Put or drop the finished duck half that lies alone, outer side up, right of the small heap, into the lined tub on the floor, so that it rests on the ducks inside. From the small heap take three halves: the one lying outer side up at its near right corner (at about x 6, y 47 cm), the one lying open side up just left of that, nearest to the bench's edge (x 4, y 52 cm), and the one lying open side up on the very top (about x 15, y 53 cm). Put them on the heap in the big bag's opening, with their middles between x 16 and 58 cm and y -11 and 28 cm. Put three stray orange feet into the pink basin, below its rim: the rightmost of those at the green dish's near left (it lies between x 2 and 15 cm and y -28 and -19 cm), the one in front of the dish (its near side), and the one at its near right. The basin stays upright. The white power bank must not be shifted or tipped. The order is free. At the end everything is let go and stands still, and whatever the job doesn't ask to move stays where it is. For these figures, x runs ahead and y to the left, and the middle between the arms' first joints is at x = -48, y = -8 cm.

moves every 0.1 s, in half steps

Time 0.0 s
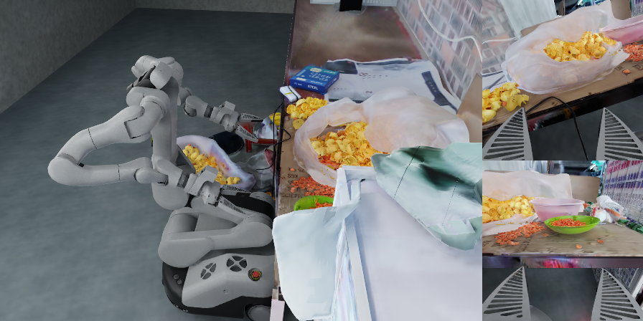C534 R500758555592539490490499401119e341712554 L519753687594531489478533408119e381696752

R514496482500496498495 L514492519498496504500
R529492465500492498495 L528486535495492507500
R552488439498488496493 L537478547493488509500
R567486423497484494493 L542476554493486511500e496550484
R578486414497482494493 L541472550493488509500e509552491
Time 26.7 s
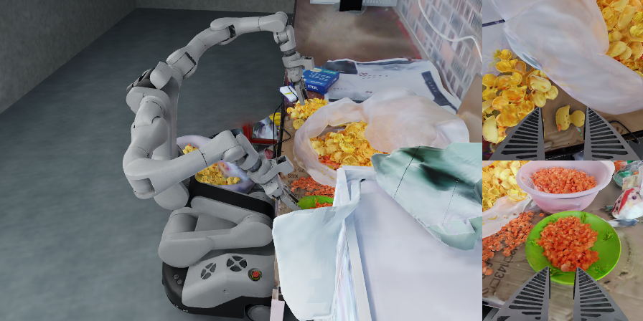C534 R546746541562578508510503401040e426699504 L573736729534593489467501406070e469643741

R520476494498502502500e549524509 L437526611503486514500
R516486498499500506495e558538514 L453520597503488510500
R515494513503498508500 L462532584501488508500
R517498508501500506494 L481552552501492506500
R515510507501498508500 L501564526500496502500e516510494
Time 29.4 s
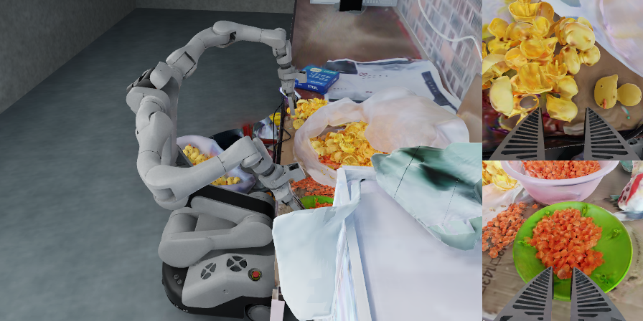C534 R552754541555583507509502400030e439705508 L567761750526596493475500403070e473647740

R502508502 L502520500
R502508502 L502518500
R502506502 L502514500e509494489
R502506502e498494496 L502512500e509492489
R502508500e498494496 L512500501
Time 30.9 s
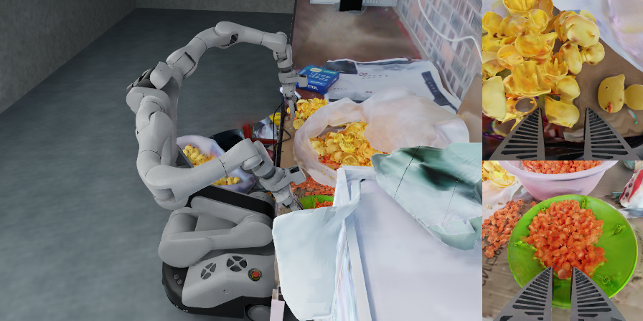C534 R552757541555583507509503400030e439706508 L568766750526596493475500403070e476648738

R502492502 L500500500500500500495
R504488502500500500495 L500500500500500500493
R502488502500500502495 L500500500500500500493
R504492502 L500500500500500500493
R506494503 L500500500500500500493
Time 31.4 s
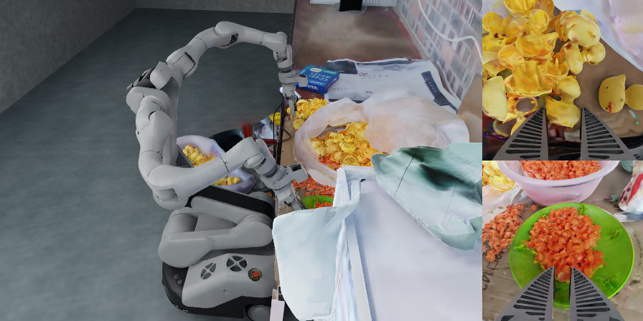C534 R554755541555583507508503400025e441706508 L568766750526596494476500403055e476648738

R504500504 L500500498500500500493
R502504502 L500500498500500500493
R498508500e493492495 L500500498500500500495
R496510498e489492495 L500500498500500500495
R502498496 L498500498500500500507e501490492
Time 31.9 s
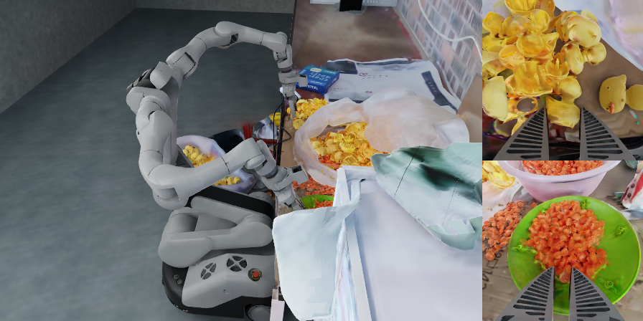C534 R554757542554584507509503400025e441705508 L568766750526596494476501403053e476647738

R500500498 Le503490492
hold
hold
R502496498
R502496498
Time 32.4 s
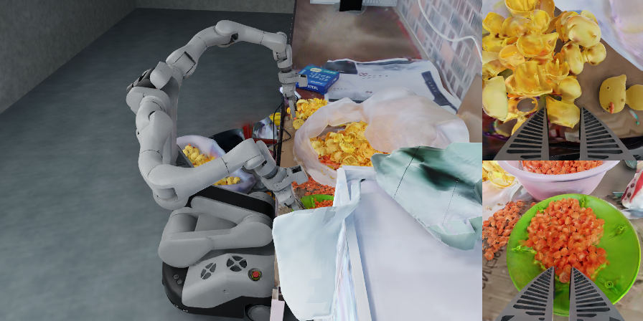C534 R554758542554584507509503400025e441705508 L568766750526596494476501403053e476646737

hold
hold
hold
hold
hold
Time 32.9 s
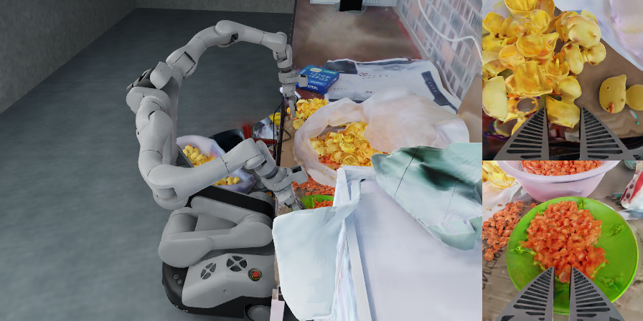C534 R554757541554584507509503400025e441705508 L568766750526596494476501403053e476646737

hold
R502498500 L496478496
R502494502 L492454497
R502492502 L491420489
R500492502 L493400493
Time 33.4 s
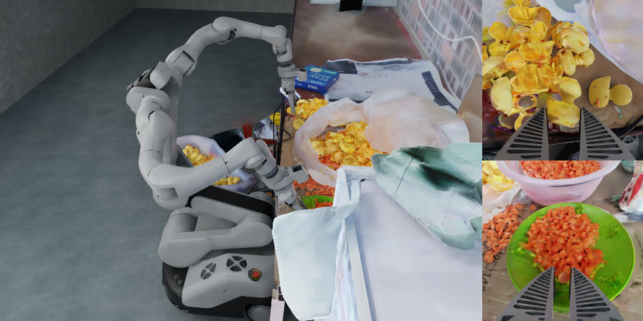C534 R555756541555583507508502400025e441705508 L566755748525596493476499403053e474641736

R500492502 L505388473502502498500
R500490504 L512386457502504496500
R500490504500498498500 L525404425499508492500
R498492504498498496500 L530426399499512490500
R500492498495500492500 L529452389499514490500
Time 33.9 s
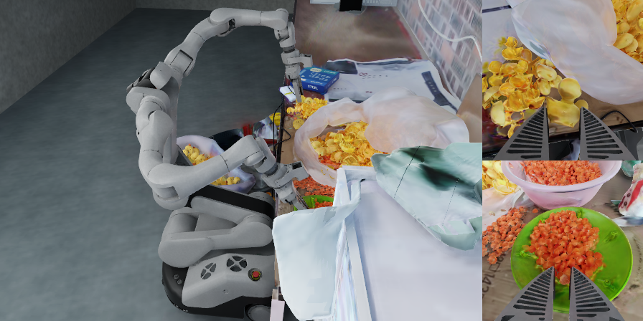C534 R555753542557582506509501400025e440704508 L571732728531595489469499405053e471631731

R501492494495500488500 L531468384499516490500
R496498498495500488500 L532486382499512492500e516478462
R494504499495500490500 L534500380499510494500e527482449
R494506501495500490500 L536508382504506496500
R494506501493500489500 L534518378504504498500
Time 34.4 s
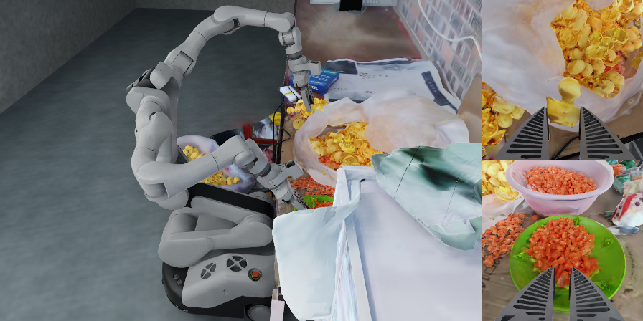C534 R555752541565576502509495401025e432702505 L580729695535592484460499408053e476628720

R494506501495500492500e474510499 L534528382
R494506501497500494500e484518504 L537532384
R486530503 L536544398
R488526505498500502500 L533556410
R498504502 L526564437e540538460
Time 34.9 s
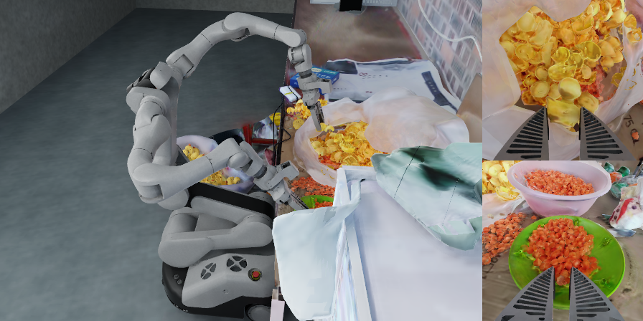C534 R554753541568573500509491401025e428704505 L588739666535592484459500409053e487631703

L522568460e534542479
Re505536512 L515562486
Re508546515 L512544495
R490524505 L508520501
L507508505
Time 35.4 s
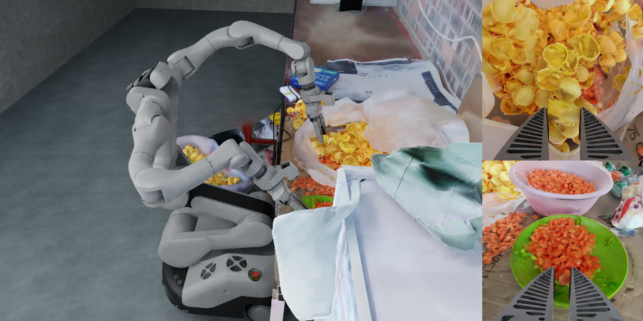C534 R554754542568573500509492401025e429708507 L590749661534593484459500409053e492637700

R501494494 L505502508502498498517
R501496494 L505500508502498498517
Re505530512 L503500508500500500510
Re503528510 L505498508
R496506504 L503500510
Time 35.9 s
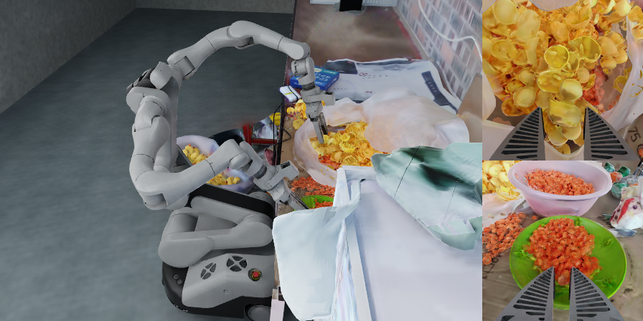C534 R554753542569573500509491401025e430711508 L591749662535592484460500408068e492637700

L501502506
hold
hold
hold
hold
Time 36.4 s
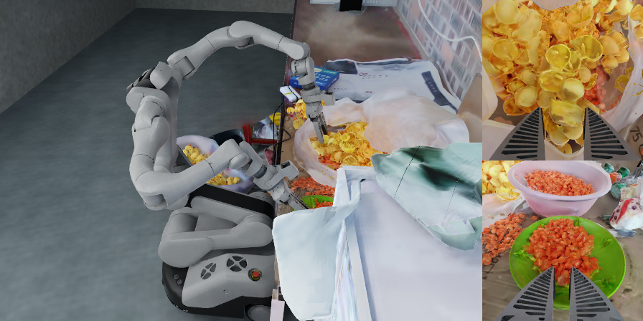C534 R554753542569573500509491401025e430711508 L591749662535592485460500408068e492637700

hold
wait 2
L494476501
L490452503
R504504500502500498500 L487424509
R506508497501500494500e493538515 L483408516
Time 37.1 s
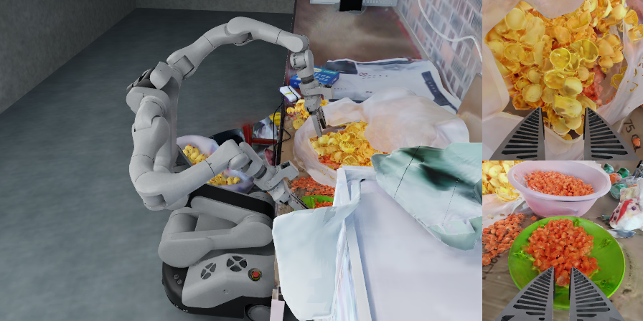C534 R555752541570571499508491401025e429712508 L588740665534593486459501409068e489633702

R504512500501500494500e488548519 L479426550497498494510
R491530511504500498500 L476450579495498492510e451478593
R495518511503500494500 L475468613495498492516
R497514508503500494500 L472478625495500492513
R497514508e491526513 L462490626495494494516
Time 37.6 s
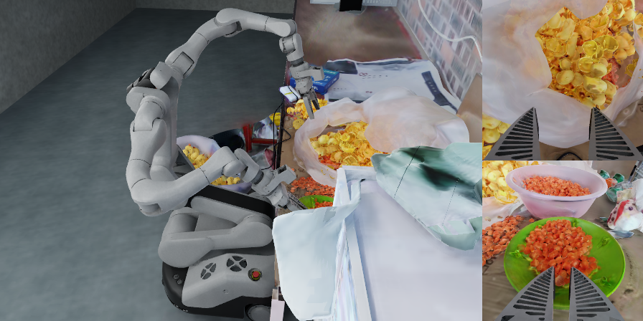C534 R555756540574568500507492401025e425720511 L581731690539591485460502408090e476630723

R499510508e501524512 L456496623496490496511
R499508506 L447512618498480502509
R498504502 L436526607497472508505
R498504502 L440546584499468512500
R498504502500498498500 L446562568501466514500
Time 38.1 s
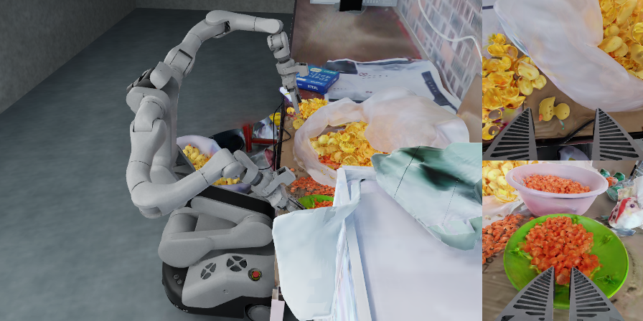C534 R554757541574568500507492401025e425723512 L568738717536593493478501402101e465635739

R498504504500498496500 L476568539501476508500
R498506504 L502566516500488502500
R497506506502500496500 L508558501
R499502506e489518509 L508544499
R499506508e495514509 L506522497
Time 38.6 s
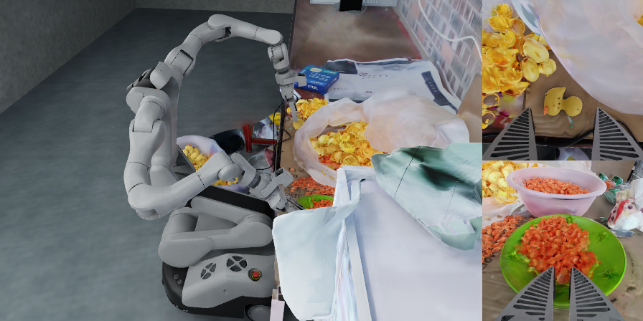C534 R554758540576565500507492401025e421725513 L565754723532595498490501401101e468640740

R499504508 L506504495
R498502504 L506498495
R498502504 L506498495
R498502504 L504498498
L504496498
L504498498
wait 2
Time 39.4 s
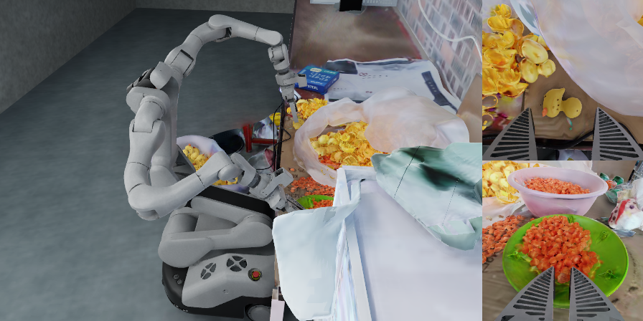C534 R554758541576565500507492401025e421726514 L566754723533594498490501401101e468640740

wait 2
R500502500500500500495 L504514502
R500502500500500500495 L510530503
R500500500500500500493 L513540505
R500500502500500500493 L511544505500500502500
R500500502500500500493 L508540503
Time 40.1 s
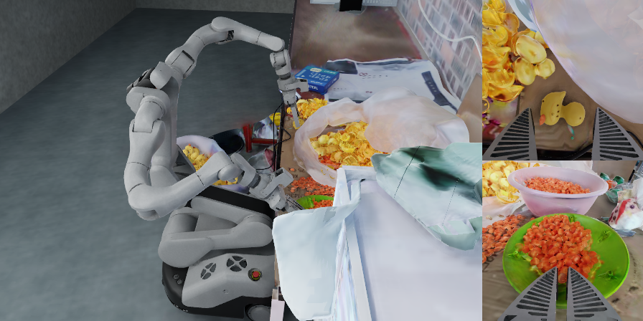C534 R554758541576565500507492401014e421726514 L569762723533594497490500401101e472643739

R500500500500500500494 L508534503
R502498500500500500495 L506524501
R502498500500500500495 L504518502
R500498498500500500495 L502508502
R500500498500500500507 L502502502
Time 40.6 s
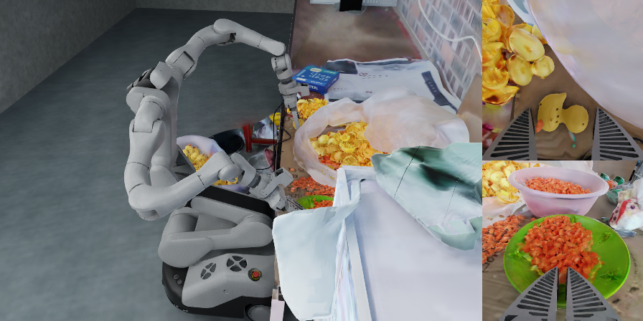C534 R554758541576565500507492401012e422726514 L570767723532595497490500401101e474644738

hold
hold
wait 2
R502496498 L500502502500500500495
R502492498 L500502502500500500495
R510474499 L500500502500498500493
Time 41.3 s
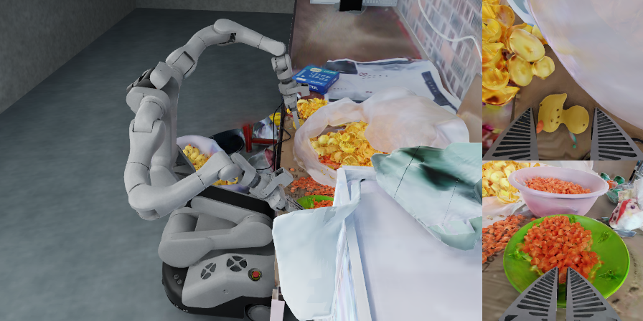C534 R554758541576565500508492401012e422726513 L570767723532595497490500401096e475644737

R520458500502500498500 L500500500500498500493
R536436500505498491500 L498500498498500500493
R544424502507496489500 L498500498498500500493
R561426506507496491500 L498500502500500500493
R576434513507498491500 L498500502500500500493
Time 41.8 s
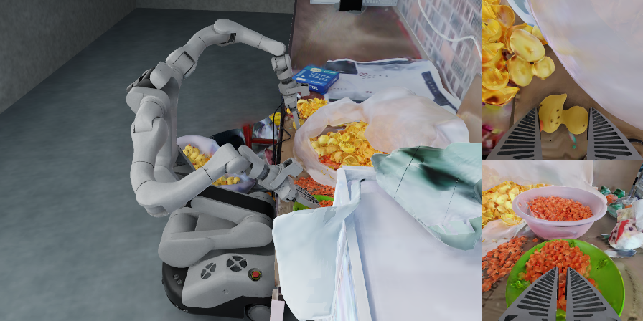C534 R564744542579562506510497401012e432721513 L570767723532595497490500400081e474645738

R596430515505498491500 L500500500500500500493
R606438518503498492500 L500500500500500500495
R616432518503500492500 L498500500500500500495
R615442525503498494500 L498500500500500500507
R613452527504498496500e595468543
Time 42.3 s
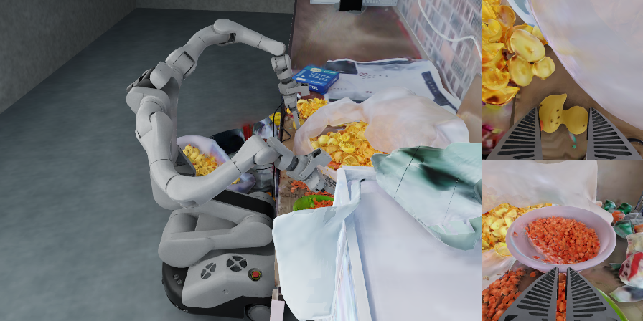C534 R590737546580560508511499401012e456718522 L570766723533594497490500400080e474645738

R607468525e585464544
R604478516504500498500
R598496518504498502500
R588514517502500504500
R582518516500500504500
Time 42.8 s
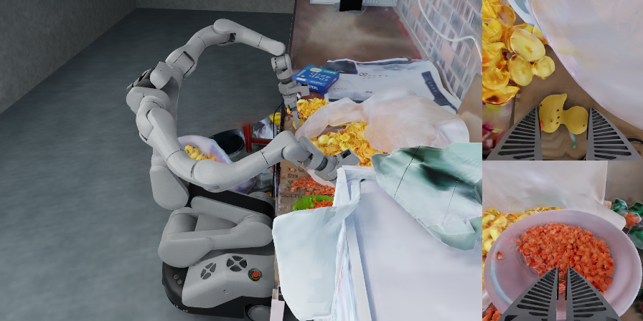C534 R612741549576564510512501401012e474710534 L570767723533594497490500400080e474645738

R570526513499500506500
R561524510501500506500
R547516511500500504500
R537506508
R523496506
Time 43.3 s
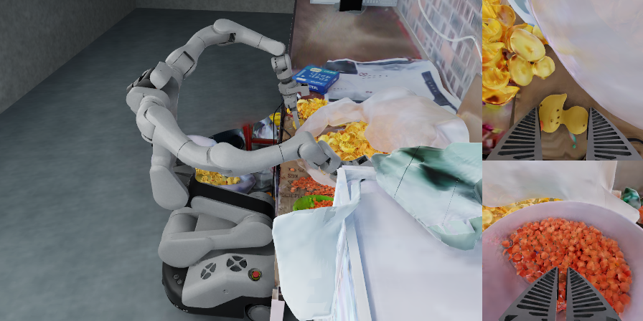C534 R623749551573568510512502401012e484703545 L570767723533594497490500400080e474645738

R510492503
R506490501498500498519
R506492501498500498520
R506494499498500498512
R504496498
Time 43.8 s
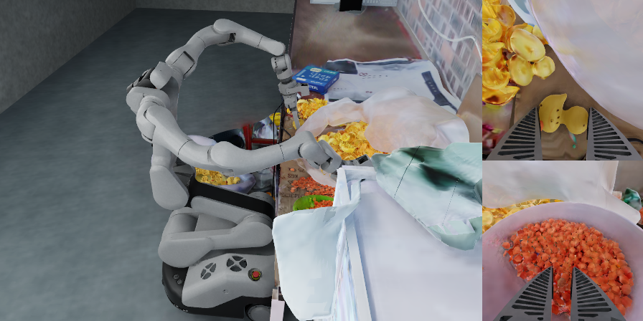C534 R623749551573568509512501401030e484703546 L570767723533594497490500400080e474645738

R504494500
R504494502
R504496502
hold
hold
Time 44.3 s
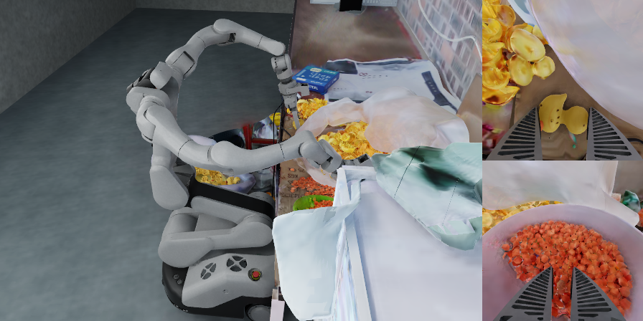C534 R624748551573567509511501401031e483704545 L570767723533594497490500400080e474644738

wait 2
R488482501501500494500 L494480501
R478466502503500486500 L488458501
R462460502504500480500 L468440501500502504500
R452456503504500478500 L450432503501502506500
R436460506504500476500 L420452506501504512500
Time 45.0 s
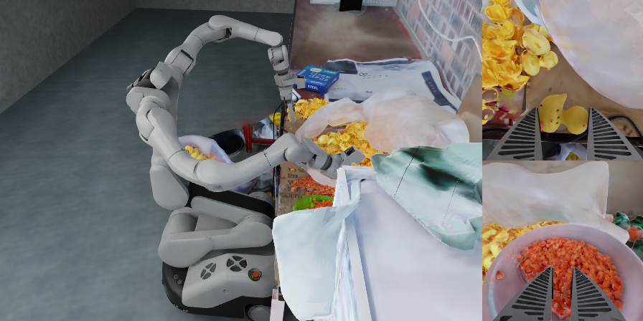C534 R617735553584553510512501401031e471714534 L560756725528596498489501401080e468641740

R427464509503500474500 L396478508500508518500
R405490518502502480500 L382496510500508522500
R388506523500504484500 L378502510502508522500
R375522533501502486500e376560466 L382512508502508524500
R369532537501502488500e371552473 L384522506502508524500
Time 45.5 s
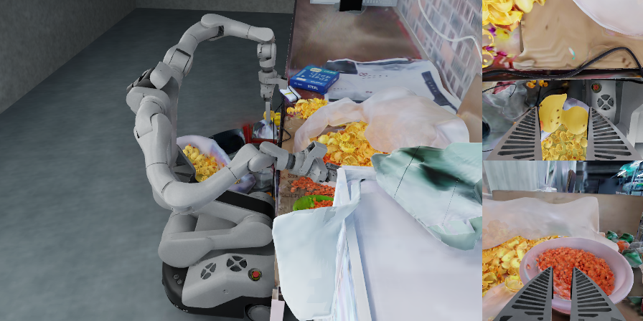C534 R592728558594534509509500400031e445728522 L529759729507600500482501402080e459640745

R367550541501506492500 L386538509503508526500
R369546539501508492500 L392544505503508526500
R385548534500512496500 L392560507505506528500
R397552530500518498500 L396566506505508530500
R420540526500518498500e450556545 L396576506507506531500
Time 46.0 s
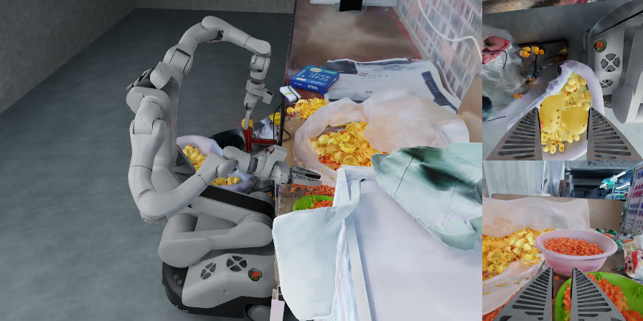C534 R564736566596527497497499400031e421737523 L501773731482598504476500403080e462644746

R436540526502516502500e466562560 L394584509507506531500
R454538519500516504500 L396586508507506531500
R465530516500514504500 L396586508507506531500
R471526511498516504500e469590648 L397590510507506529500
R465538512501520506500e458586681 L399594510507506525500
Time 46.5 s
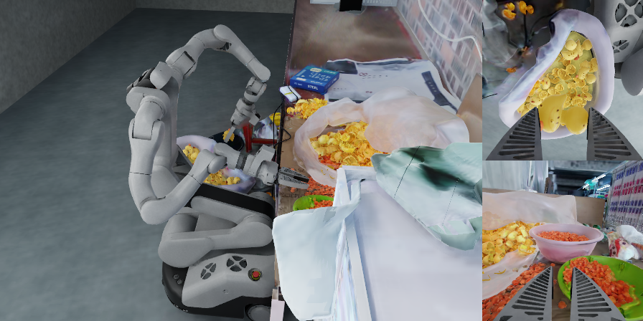C534 R554743569594527481481497402031e414753544 L476795734459590512471499404080e475656742

R462556518505524508500 L400598510506504521500
R462562522505524508500 L404600508504502520500
R482568506503520506500 L408602507504502516500e524588498
R500578498501516506500e475504569 L411606511503502512500e516592498
R511558491500510504500e483500552 L413604513503500508500
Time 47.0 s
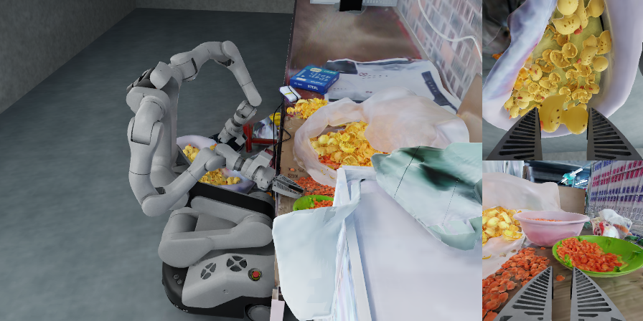C534 R550755570589529465464496407031e406760571 L458818736449585516468499405080e482673740

R512544501 L424598508
R505520493 L442580504
R501508490e485498532 L452566505
R499504492e482496542 L468550503
R494514499 L476536502
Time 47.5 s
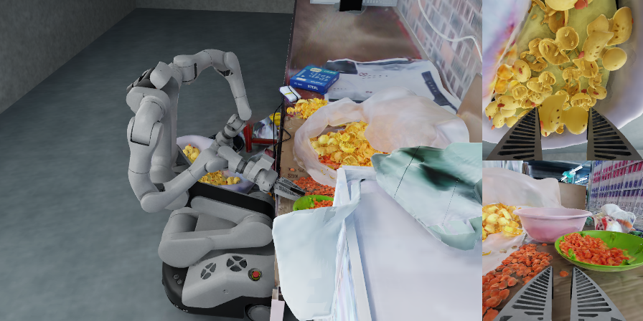C534 R552760572589530465464498407031e404760579 L444837737447584516468499405080e483687738

R495510494 L490518501e494520503
R497508492e493498509 L498508500e494510505
R498506496e493498513 L492502505500500502524
R498504498 L496500504500500502524
L498500500500500502514
